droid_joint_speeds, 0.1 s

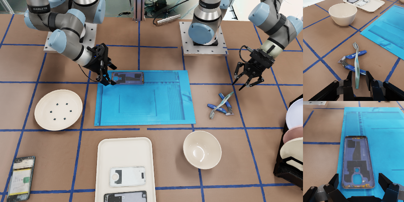R joints 81 -86 154 -152 -51 -103, 290 -115 24, 0 64 -77, 100 1 1, 87. L joints -30 -83 -144 -59 52 114, 385 444 92, 42 -49 -76, -74 -67 2, 32. Camera 853 -12 814, -48 7 -88, 4 100 7

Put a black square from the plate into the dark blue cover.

[-0.08, -0.34, -0.56, 1.07, -0.36, -0.80, 0.00, 0.00, -0.01, 0.00, 0.01, 0.00, 0.00, 0.63]
